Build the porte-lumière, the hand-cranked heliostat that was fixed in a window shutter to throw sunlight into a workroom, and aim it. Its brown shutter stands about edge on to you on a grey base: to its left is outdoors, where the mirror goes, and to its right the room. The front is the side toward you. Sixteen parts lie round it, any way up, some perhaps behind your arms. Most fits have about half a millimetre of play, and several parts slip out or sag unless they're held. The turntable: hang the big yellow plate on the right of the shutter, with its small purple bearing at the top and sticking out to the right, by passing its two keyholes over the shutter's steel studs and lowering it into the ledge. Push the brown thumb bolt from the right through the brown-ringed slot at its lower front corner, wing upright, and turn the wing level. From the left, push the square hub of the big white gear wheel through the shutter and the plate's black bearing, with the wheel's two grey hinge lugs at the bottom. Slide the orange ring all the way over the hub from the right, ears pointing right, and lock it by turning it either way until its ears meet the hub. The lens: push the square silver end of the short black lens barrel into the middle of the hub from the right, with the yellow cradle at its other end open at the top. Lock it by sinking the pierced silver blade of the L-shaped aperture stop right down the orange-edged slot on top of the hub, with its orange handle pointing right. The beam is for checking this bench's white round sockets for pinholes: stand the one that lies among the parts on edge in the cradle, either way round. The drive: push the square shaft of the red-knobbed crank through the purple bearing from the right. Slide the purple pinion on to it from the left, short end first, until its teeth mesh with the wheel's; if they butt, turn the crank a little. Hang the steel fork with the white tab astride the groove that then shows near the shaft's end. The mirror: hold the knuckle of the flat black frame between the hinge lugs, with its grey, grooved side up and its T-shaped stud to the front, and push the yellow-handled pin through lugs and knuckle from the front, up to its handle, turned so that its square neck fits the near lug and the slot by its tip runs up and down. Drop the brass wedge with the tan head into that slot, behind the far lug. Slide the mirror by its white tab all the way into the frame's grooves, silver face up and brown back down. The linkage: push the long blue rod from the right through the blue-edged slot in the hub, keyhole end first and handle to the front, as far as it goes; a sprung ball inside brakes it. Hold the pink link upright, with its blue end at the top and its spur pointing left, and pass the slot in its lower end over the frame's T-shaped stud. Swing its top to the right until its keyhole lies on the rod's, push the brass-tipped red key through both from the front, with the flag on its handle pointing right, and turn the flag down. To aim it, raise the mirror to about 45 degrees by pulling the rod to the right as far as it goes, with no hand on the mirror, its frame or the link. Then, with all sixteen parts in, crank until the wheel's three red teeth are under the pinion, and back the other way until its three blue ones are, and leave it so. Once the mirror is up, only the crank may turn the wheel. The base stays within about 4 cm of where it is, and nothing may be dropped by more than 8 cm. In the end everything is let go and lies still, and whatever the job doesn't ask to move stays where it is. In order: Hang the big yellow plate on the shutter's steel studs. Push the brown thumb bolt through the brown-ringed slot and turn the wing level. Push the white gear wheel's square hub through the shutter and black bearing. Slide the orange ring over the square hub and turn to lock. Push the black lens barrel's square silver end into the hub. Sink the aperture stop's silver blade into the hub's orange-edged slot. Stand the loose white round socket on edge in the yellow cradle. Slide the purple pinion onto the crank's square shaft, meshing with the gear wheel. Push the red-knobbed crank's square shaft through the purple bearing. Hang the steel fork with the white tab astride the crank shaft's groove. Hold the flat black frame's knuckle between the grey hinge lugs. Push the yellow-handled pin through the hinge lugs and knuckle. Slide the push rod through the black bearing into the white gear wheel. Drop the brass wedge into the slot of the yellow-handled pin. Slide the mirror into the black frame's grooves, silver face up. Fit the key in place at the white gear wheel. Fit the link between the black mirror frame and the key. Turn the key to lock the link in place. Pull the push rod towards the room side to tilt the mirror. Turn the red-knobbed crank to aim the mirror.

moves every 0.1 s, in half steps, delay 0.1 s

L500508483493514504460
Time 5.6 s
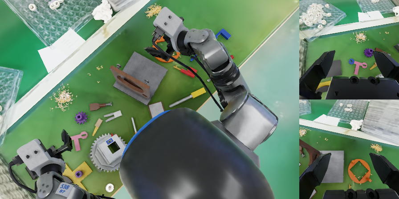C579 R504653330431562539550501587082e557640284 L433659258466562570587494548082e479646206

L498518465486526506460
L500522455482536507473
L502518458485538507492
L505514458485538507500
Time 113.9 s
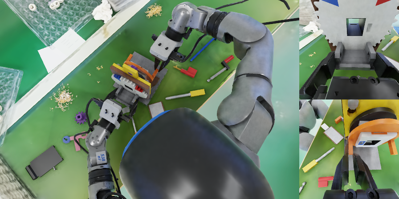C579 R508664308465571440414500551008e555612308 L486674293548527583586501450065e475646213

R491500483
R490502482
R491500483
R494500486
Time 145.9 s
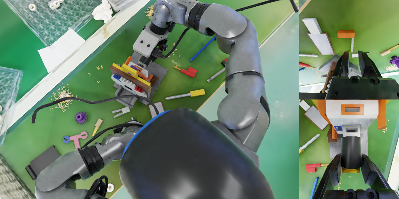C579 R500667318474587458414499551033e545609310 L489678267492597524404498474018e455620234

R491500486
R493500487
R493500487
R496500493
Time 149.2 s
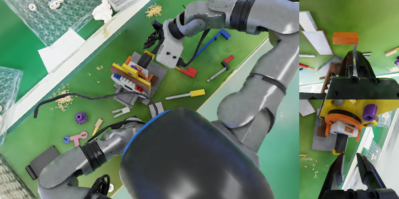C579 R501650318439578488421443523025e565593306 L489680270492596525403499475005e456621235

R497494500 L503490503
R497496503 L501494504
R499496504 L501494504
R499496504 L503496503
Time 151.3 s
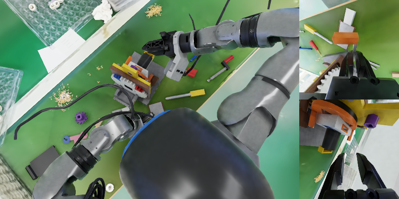C579 R499648317415552508447415493025e569593303 L498674272531593521426537444005e454621230

R503494477529484531500 L527476512498482456496
R505494472529482531500 L524474513501482456496
R508496469527482529500 L521472513502482458496
R512496465527482529500 L520470514502482458496
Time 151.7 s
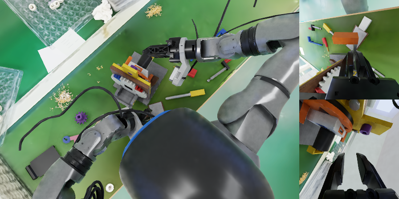C579 R498645314406532507467410473025e570596303 L502670274551582525444554437005e453622226

R514496460527480529500 L517470517504482456496
R519500457527480529500 L513470518505482458496
R521502453527478529500 L509470517507480459496
R525508449527478529500 L503472517507478459496
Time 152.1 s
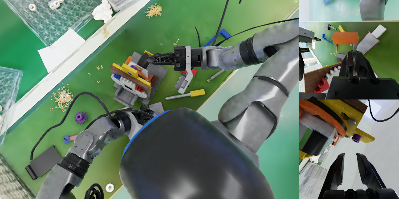C579 R500643308401512500489411456025e571601302 L505666276567567533466567434005e453623223

R529512445527478529500 L500474517507478459496
R533518437526478528500 L496476518508476460496
R536520432527476527500 L492478517508476460496
R535526428526476525500 L492486511505484474496
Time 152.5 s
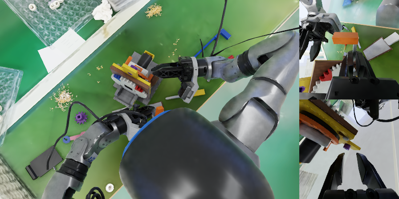C579 R504644299401492489513420442025e571610301 L505662279575548545491575434005e454625219

R535528430524478521500 L494492506501492487496
R531526440519482515500e507542473 L497496503
R526524447513486510500e507532476
R518518456510488510500
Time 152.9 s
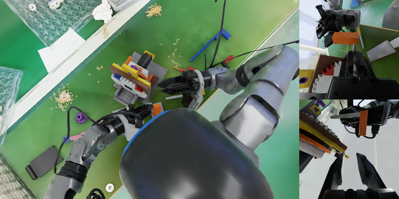C579 R509647289405481476530431434025e572618297 L504661280576542549500576435005e455626218

R512514465509490508500
R515516467506492506500
R514514472504492501500
R511512472501492501500
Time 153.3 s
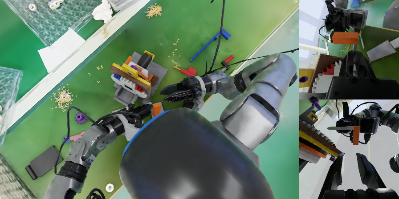C579 R510649285407477471537437431025e572622295 L504661280576542549501576435005e455626218

R511512472501492501500
R512514470501494501500
R514514472501494501500
R510510476499494499500
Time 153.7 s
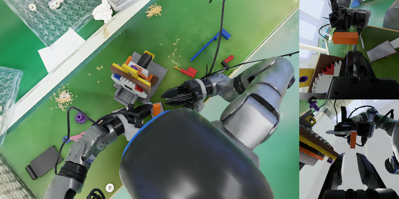C579 R511650282408475468540441430025e571624294 L504661280576542550501576435005e455627218

R507508482497494497500
R507508484496496496500
R507508484496496496500
R507508484496496496500
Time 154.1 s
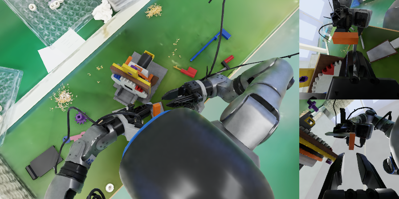C579 R511650281409475467541442430025e571624293 L504661280576542550501576435005e455627218

R507508484496496496500
R506506489494496497500
R503504491
R503502494
hold
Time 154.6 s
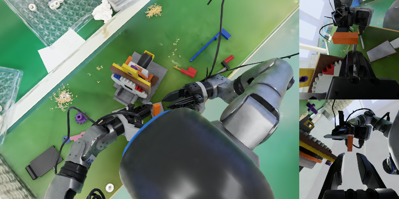C579 R512650280409475466542441431025e571625293 L504661280576542550501576435005e455627218

hold
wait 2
R489498500497504500500
R479496496494506500500
R480496497494504500500
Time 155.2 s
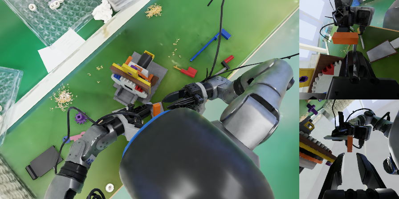C579 R511651280409475468541440431025e571625293 L504661280576542550501576435005e455627218

R483494495
R484494493
R483494492
R487494493
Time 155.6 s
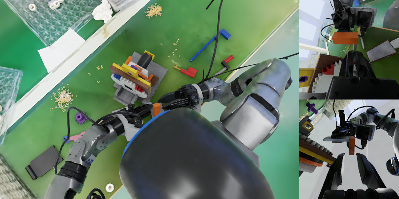C579 R508650279408475469540438432025e570625293 L504661280576542550501576435005e455627218

R487494493
R487494493
R487492493
R489494494
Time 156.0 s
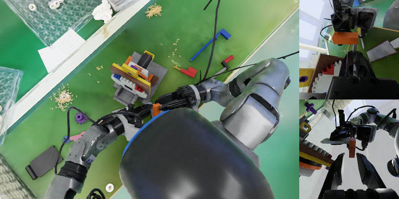C579 R506650279408475469539438432025e570626293 L504661280576542550501576435005e455627218

R493494496
R496496496
R497496497501500501476
R497496497501500501476
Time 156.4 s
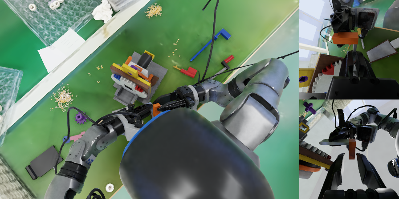C579 R506649278408475469540438432018e569626293 L504661280576542550501576435005e455627218

R497496500501500501490
R497498500501500501490
R499498501501500501490
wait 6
L503498500500500500514
L503498500500500500509
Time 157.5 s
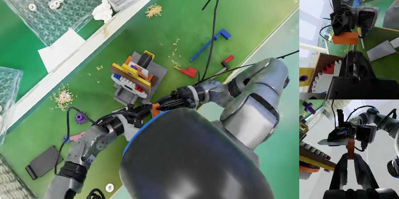C579 R505649278408475469540439432011e569626293 L504661280576542550501576435006e455626218

L501500499500500500505
hold
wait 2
L494498497
L489496494
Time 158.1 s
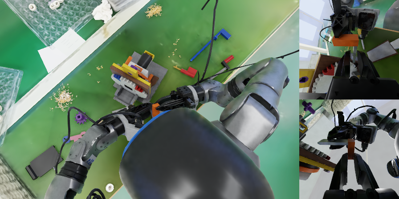C579 R505649278409475469540439432011e569626294 L504660280576541550501576435014e455626218

L484492490
L483488489
L487488493
L491488494
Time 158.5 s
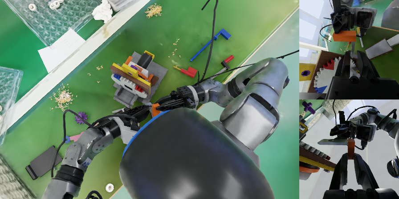C579 R505649278408475469540439432011e569626294 L502660278576542550502575434014e454625216

L491488494
L487488493
L487488493
L489488494
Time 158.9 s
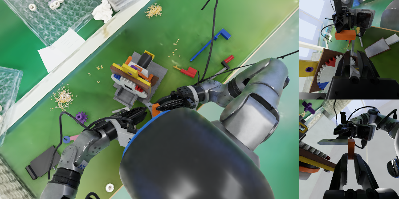C579 R505649278408475469540439432011e569626294 L500659277576542550502575434014e453624215

L490490496
L496492499
L497494500
L499496501
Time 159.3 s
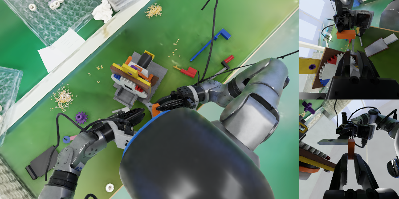C579 R505649278408475469540439432011e569626294 L499658276576542550502575434014e453623214

L497498503
L499496501
L499496501
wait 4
R514504511489502492490 L487504473499510510523
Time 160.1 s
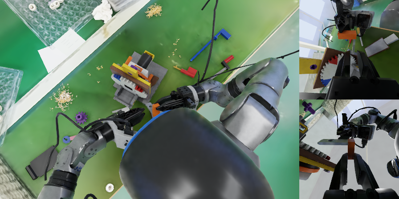C579 R505649278408475469540439432011e570625294 L498657276576541550502576435014e453622213

R530508521479502485490 L475510445499518518523
R530506524476504485490 L477510441499520518512
R526486539474508489490 L482510438496524518500
R526470553474510492490 L482508435496528521500
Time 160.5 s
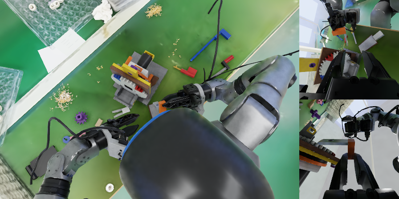C579 R510651281406479472534429439011e572622294 L494658269576549543490575434036e452618210

R523466556476512493490 L484508439496524518500
R509452554479512502490 L490510439495524517500
R501438554482512504490 L488508438495524517500
R496432555483512506490 L488508438495526520500
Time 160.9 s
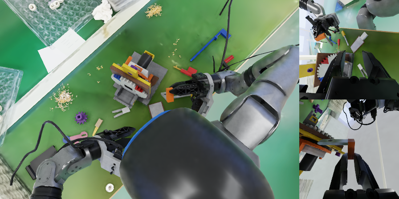C579 R515645290404481480527420447011e575614297 L491658259575558532473571435036e451614207

R488426550483512509490 L490508439495526520500
R481422545483512511490 L490510442495526520500
R478422540485510513490 L488510444496526518500
R469422537485512513490 L488510446496526518500
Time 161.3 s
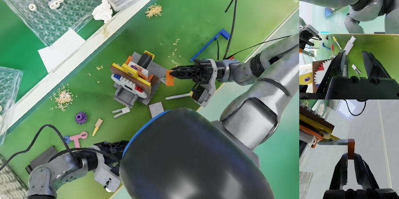C579 R513633298403477489525415453011e575604299 L489658249572567520456566439036e451610204

R464422534482514513490 L487510448495526520500
R462426533482514510490 L488510452495524520500
R459438533477520506490 L485514449495526523500
R455448534473528502490 L481518445493530527500
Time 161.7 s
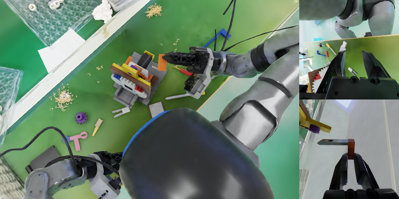C579 R508622304404472500525412461011e574597300 L487659241566575509440559446036e451607202

R461470534470532499490 L478524445493532530500
R468490536473534496490 L477526446492534531500
R476514536476534493490 L473530451493532533500
R480526531476532490490 L470532454492532534500
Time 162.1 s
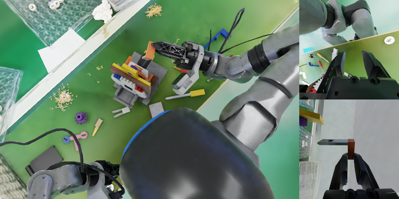C579 R502620310405478523516405474011e574597300 L483662233552585495422546458036e451605201

R482542527474530489490 L468536458492530534500
R482550521474528489490e500570492 L467538459489528534500
R480554509477524489490e497576489 L467538465490526533500
R480540503484518493490 L471536469490522530500
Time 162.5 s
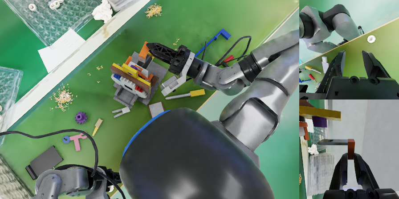C579 R500631313410494544503400492011e573607300 L478667228532594485408527472036e451606201

R480522503493512496490 L476530473490518524500
R489522500496508496490 L477528475492514523500
R494518500 L477526475490514521500
R494510500501502501490 L480526478492512520500
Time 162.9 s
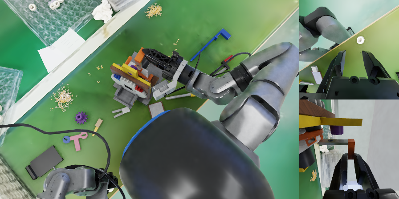C579 R497638313414501551499400500011e572616298 L473672225515597479402512482036e451607202

R494506500 L483522480493510516500
R494498500 L490516482493506510500
R494492500 L493516485494504506500
R494486500 L498518484496502504500
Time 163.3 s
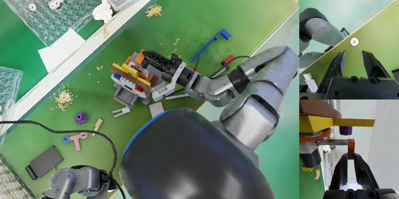C579 R497641313415503552497400501011e571618298 L471674224507597477401504487036e451609203

R494486500 L496522484496502504500
R494486500 L496522484496502504500
R494486500 L497518486
R496488501 L497512486e506514494
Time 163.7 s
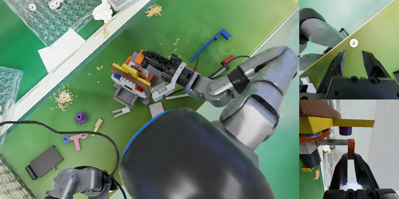C579 R497641313415502552498400501011e571618298 L471676223504597477401502488036e451610203

R497492500 L498508487
R497494500 L497504492
R499494501 L497502494
R499496501 L500504492
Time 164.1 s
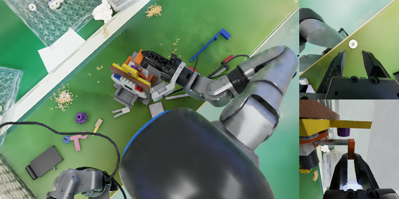C579 R497640312414501551499400500011e571618298 L470677222504597477401501489036e452612202

L500504492
L501502493
L501502496
hold
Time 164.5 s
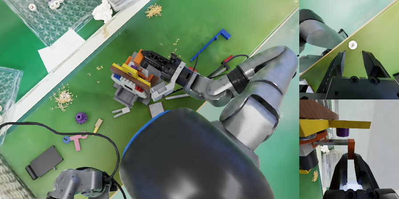C579 R497640313414500551499400499011e571618298 L470678222504597476401501488036e452612202

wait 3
R501504501
R501508501
R501510504
R501514504
R501514501
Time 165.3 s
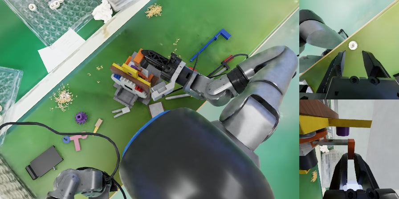C579 R497640313414500551499400498011e571618298 L470678221504597475401501488036e452612202

R501514501
R501512501
R501514501
R501516499
